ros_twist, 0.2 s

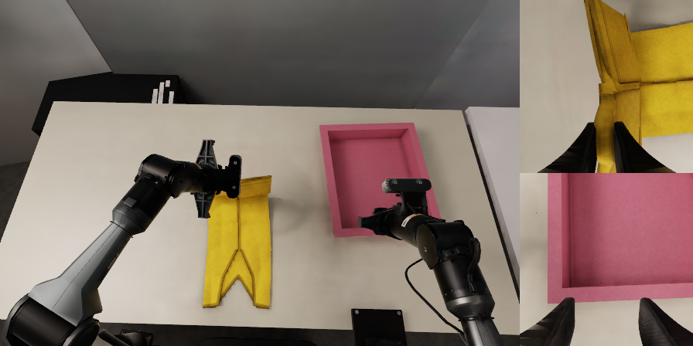R 284 -279 213, 45 -1 -89, -1 -100 1, 44. L 363 93 215, 37 -28 -88, -92 3 -40, 12. Camera 62 -5 887, 43 1 -90, 3 -100 0

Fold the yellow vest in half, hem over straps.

right_twist: {linear: {x: 0.000, y: 0.000, z: 0.000}, angular: {x: 0.00, y: 0.00, z: 0.00}}
right_gripper: {position: 0.045}
left_twist: {linear: {x: -0.139, y: 0.000, z: 0.023}, angular: {x: 0.01, y: -0.09, z: 0.02}}
left_gripper: {position: 0.000}
